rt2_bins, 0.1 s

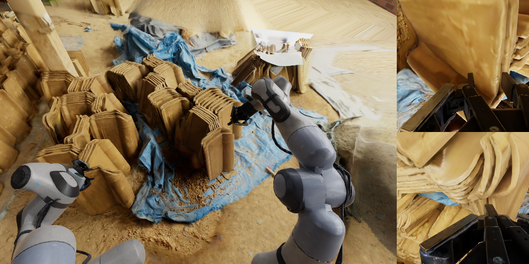R 667 -146 364, -5 63 -77, -81 -47 -33, 0. L 355 519 318, 49 0 -87, 82 33 46, 40. Camera -52 -12 1113, 66 4 -75, 4 -100 -1

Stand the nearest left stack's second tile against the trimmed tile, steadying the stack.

0 128 128 128 128 128 128 255 128 128 127 128 128 128 140
